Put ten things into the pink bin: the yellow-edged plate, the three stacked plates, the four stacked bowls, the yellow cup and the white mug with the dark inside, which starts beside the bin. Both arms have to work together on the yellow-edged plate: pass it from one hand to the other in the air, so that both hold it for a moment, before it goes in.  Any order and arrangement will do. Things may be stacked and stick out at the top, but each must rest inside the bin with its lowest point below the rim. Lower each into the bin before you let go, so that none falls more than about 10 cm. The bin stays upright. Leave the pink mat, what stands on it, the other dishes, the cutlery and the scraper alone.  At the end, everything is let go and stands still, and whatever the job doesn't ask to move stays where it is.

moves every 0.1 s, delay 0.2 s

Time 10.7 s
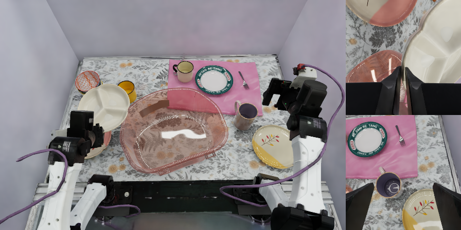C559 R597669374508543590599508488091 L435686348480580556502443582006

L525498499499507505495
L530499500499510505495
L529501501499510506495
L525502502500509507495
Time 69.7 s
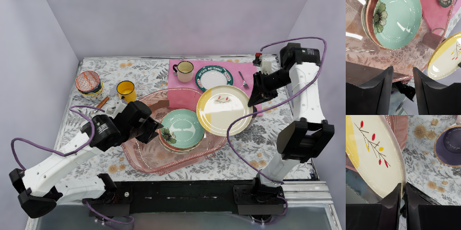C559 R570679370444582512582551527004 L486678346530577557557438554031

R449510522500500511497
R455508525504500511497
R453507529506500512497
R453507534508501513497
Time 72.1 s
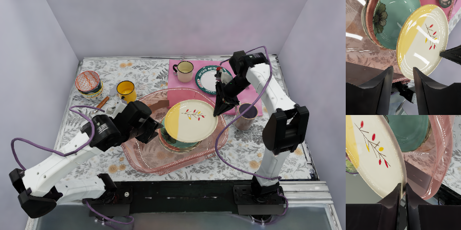C559 R540691366443581487580559509004 L486678346530577557557438554032

R484493523513499512497
R487494520511499510497
R490495517510499507497
R494497515509500504497
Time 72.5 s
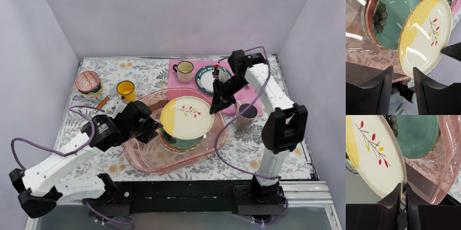C559 R537690369436576489575565512004 L486678346530577557557438554032

R497498512507500502497
R498499509505500501497
R500499505503500500497
R500499502
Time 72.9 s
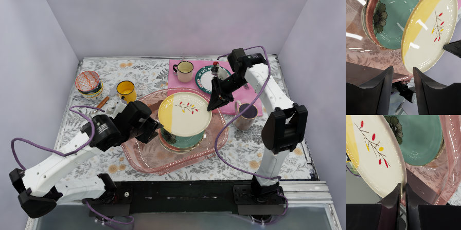C559 R535690372433574493572567516004 L486678346530577557557438554032

hold
hold
hold
hold
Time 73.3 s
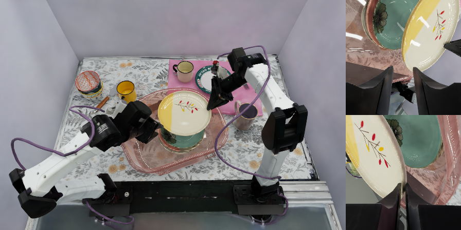C559 R535690373432574495572567517004 L486678346530577557557438554032

L504505504499500499500
L508510507498500498500
L513517510
L516522513
L516523511
L515519511
L514514509500501497500
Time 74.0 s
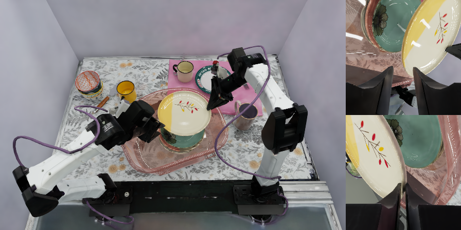C559 R534690373432574495572567517004 L488681349529578556557439555032

L513513508500502497500
L511513507
L509511505
L509511505
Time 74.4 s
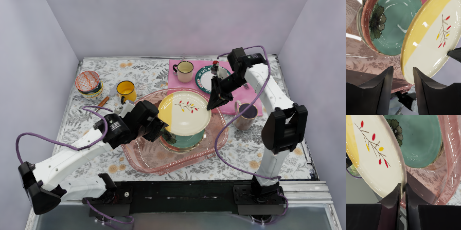C559 R534690373432574495572567517004 L491685351529577556556438555032

L509511504
L509513505
L507512503
L505510502
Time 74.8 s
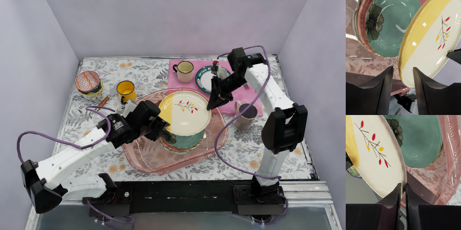C559 R535690373432574495572567517004 L492686352530577557555438555032

L504508501
L503507500
L503507500499502499486
L503507500499502500486
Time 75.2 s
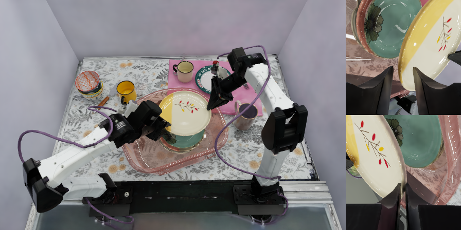C559 R535689373432574495572567517004 L493687353530577557555438555032

L502506500499502500489
L502503500
L502502500
hold
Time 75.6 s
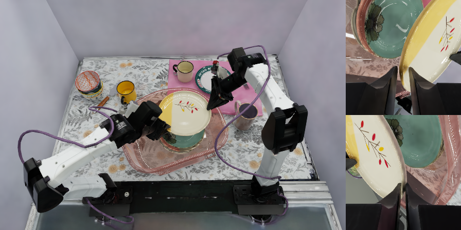C559 R535689373432574495572567517004 L494689353531577556555438555018

L500500500500500500482
L500500500500500500482
L499500499500500500489
L499500499500499500491
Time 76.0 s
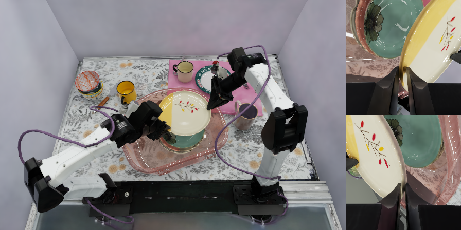C559 R535689373433574495572567517004 L494689353531577555556438555010

L499500499500499500491
L499500500500499500491
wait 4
R501500501501500500531
R501500501501500500531
R501500500501500500527
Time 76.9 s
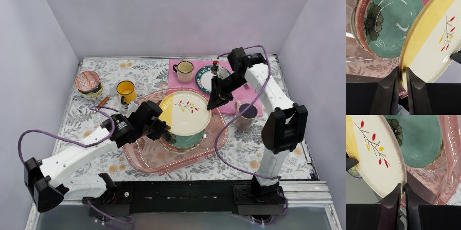C559 R535689373433574495572567517005 L494689353531577555556438555009

R502503500 L502494502502500499493
R504507501 L510481509506500493493
R504510502499500497500 L515475512508500491493
R504511502499500497500 L514475513508500491493
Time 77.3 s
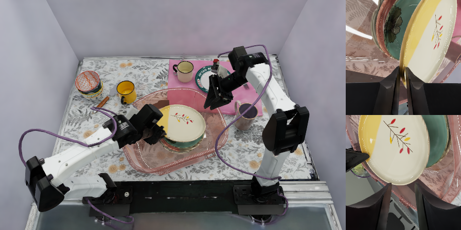C559 R534687373430572496570569518034 L490696350524583550561447559007

R514499504499500497500 L514477511508500491493
R524488506499500497500 L511479510507500492493
R523487506499500497500 L509482507506500494493
R534491506503499493500 L505487505504500496493
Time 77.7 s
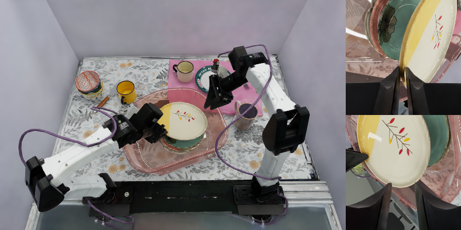C559 R534686373430572496570569518034 L492693351527581552559443558007

R541501501504498489500 L501492502
R536505500504498488500 L499497500
R538513502508497485500 L498501499
R537519502512496482500 L499503498
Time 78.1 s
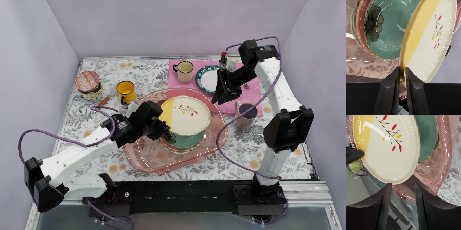C559 R542680375433574500572566521034 L494689353531577556556438555007

R540524502516495479500 L498517497499498502493
R542527502518495478500 L498531495499496502493
R540525507520495479500 L497545494500494502493
R537526510519495479500 L496557492499493502493
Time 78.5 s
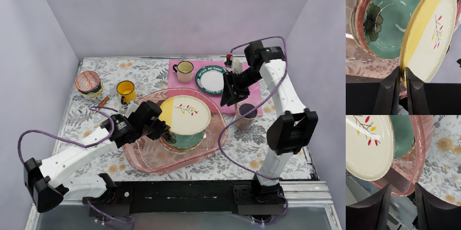C559 R551685374444583504580553529034 L494689353531576557555437555007

R532524513517496482500 L496555493498493502493
R531523513516497482500 L497548498499493501493
R529521513515497484500 L499539502501494499493
R527519512514497485500 L500534504501494499493
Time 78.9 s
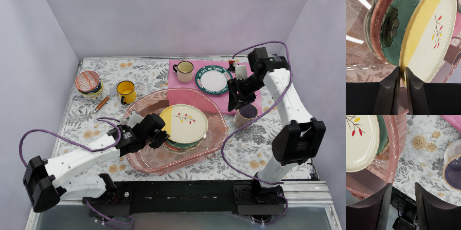C559 R559691373457589514585535539034 L493703350527578557556440557007

R524515512513498487500 L499533502501495500493
R522514511512498488500 L498530501500496501493
R521513511510499488500 L497529500499497502493
R519511510509499489500 L496527499498497502493
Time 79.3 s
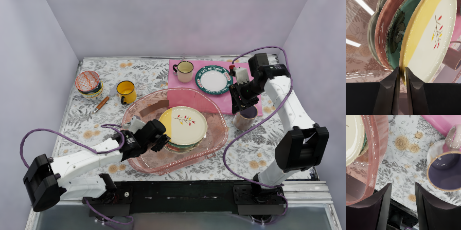C559 R565696374467592523587520545034 L494710351527576560552436557007

R518510509508499490500 L495526499498497503493
R517510508508499491500 L494526498498497503493
R516510507507499491500 L493527497497497504493
R516509507507499491500 L492529497497497504493
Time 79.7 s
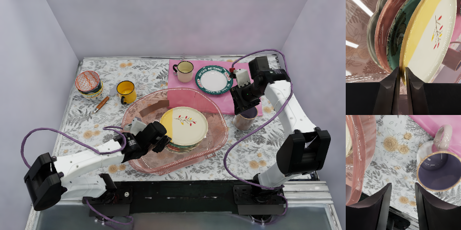C559 R568698375473592528587512547034 L494711351528575560551435556007

R514507507506500493500 L492528497497497505493
R511506506505500494500 L491527496496497505493
R509504506504500496500 L490526495496497506493
R508504505503500496500 L489526495496498506493
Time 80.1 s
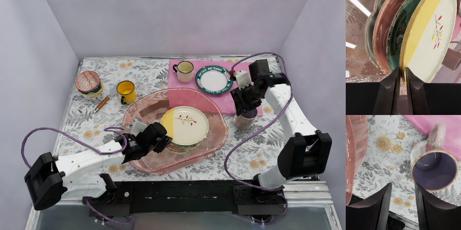C559 R570700375477592531587505549034 L495712352529573561550434556007

R508504504502501496500 L489526495496498506493
R508504503501501496500 L489526495496498506493
R507504503501501497500 L489524495496498506493
R505502503 L489520495496498506493
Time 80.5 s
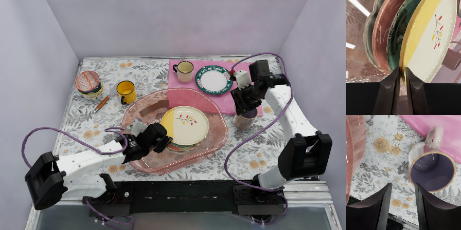C559 R570700376478592533587504549034 L495714352530573561550433556007

R504502502 L490514496496498505494
R502500501 L489513495496499506494
L490512495496499506494
L491511494497500506494
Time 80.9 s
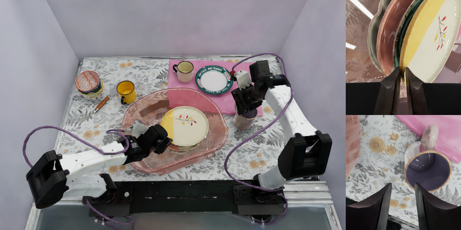C559 R572701376480592534587501548034 L495716352529574561549434557007

L491510494497500505494
L491509494497500505494
L492508495497500505494
L495506496498501503494
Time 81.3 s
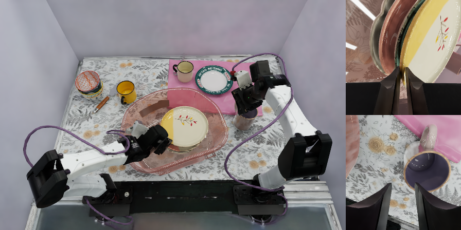C559 R572701376480592534587501548034 L495717351527574561550435557007

L497504497498501502494
L497504497498501502494
L497504497
L497503497
L498503497
L498502498
L498502498
L499502498
L499502498
L500500500499501501515
L502498502499501501515
L503497502499501501520
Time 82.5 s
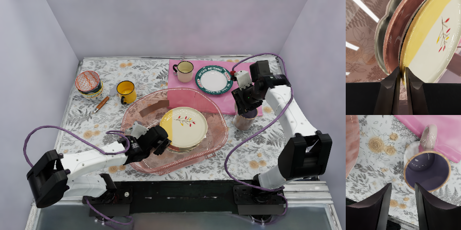C559 R572701376480592534587501548034 L494718351526576560551436558007

L507493504501501499507
L508492504502501498500
L509491505503501497500
L509491505503501497500
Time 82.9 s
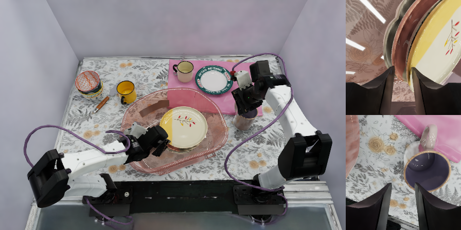C559 R572701376480592534587501548034 L492719350522579558553441560027

L509491505503501497500
R499507503 L504478500503501497500
R498514506 L499465495503501497500
R499514506 L499466495503501497500
R498521505 L491460501503501497500
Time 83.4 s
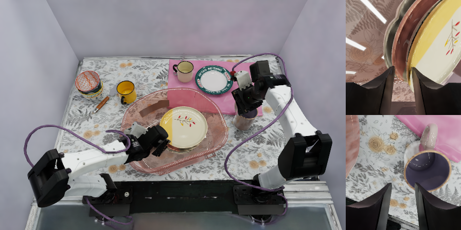C559 R572701376480592534587501548034 L491718350521579557554442561027

R499526504 L484461507502501500500
R499531503 L478459510502501502500
R498530504 L474458515502502502520
R498527505 L472463516502503503520
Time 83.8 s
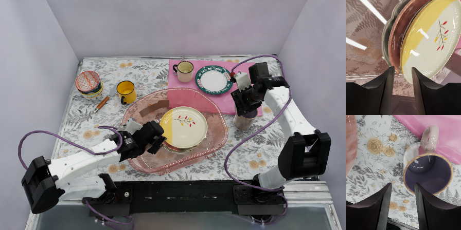C559 R572704376480592534587501549034 L487709350520579558554442561027

R498524506 L470469517501504504515
R498519505 L481477512501505502500
R498517504 L482477513502507502500
R498515503 L481476516502507501500
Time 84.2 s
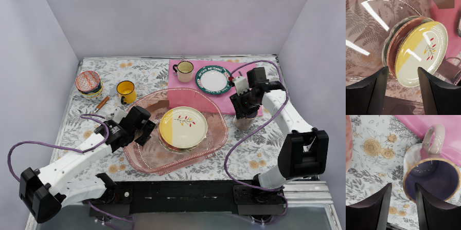C559 R572711377480592534587501549034 L475699357513581558555446563047

R498516502 L475471522503506502500
R499515501 L483474519504505501500
R499513501 L484478519504507502500
R499512501 L482481520503507502500
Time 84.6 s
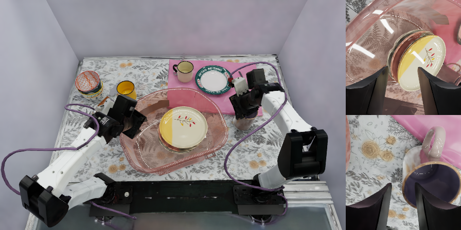C559 R572712377480592535587501549034 L467695362510582557557449564047

R499511501 L475478527504506502500
R499511500 L481479524505505501500
R499511500 L483482523506507502500
R499510500 L481484524506507503500
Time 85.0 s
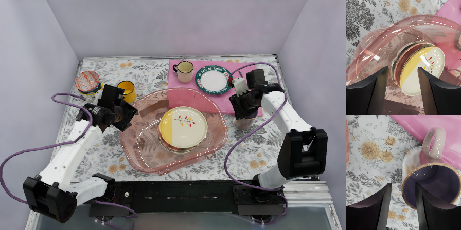C559 R572712377480592535587501549034 L458692368506583555560453565047

R499506500 L474484530506506503500
R499502501 L478484528507505502500
R499499500501500500482 L479487528507506502500
R499499500500500500482 L479490529508507503500
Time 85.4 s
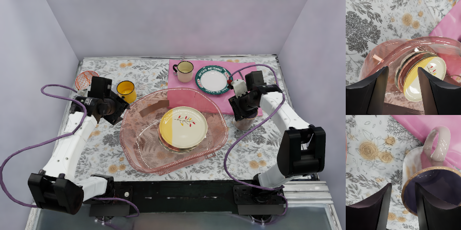C559 R572715377480592533587501549034 L449690373503584554563456565047

R499499499500500500486 L472490535509506504500
L478489532509505503500
L478488535511506503500
L476487538512506504500
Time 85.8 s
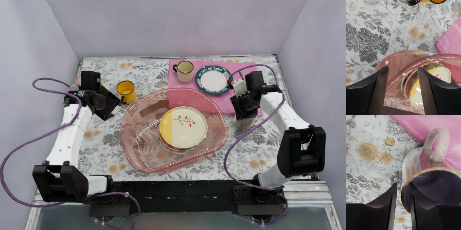C559 R572715378480592534587501549017 L440692378500586551565461565047

L469488543513505505500
L475488538512504504500
L475488539513505505500
L473488540513505505500
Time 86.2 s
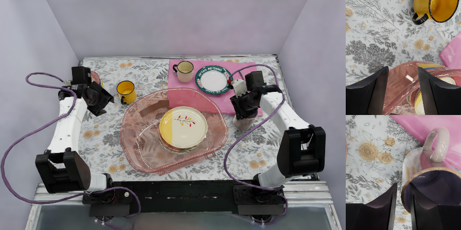C559 R572715378480592534587501548017 L431695384498586550568464564047

L467489544513505506500
L473488540513504505500
R500499499500500500484 L473489539513504506500
R500499499500500500483 L471488540513504506500
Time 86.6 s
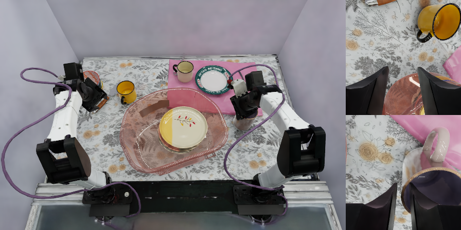C559 R572715378480592534588501548017 L422697391495586551570467563047

R500499499500500500490 L464488545513504507500
L470488541513504506500
L470489540513504506500
L470488540513504507500
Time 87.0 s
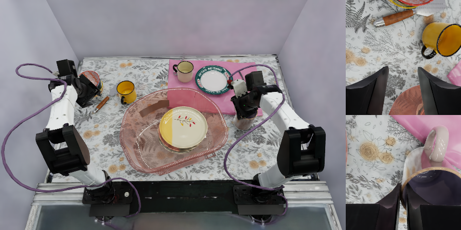C559 R572715377480592534588502548005 L413699397492585552572469562047

L463488544513504508500
L469487540513503507500
L469489539512504507500
L468488540512504507500
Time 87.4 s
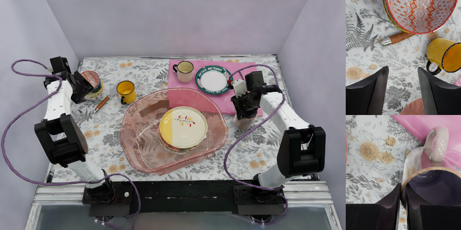C559 R572715377480592534588502548005 L404702404489584553574471561047

L462488545513504508500
L468488539512503507500
R501493500 L469489536512503507500
R501488501 L472487535512504507500
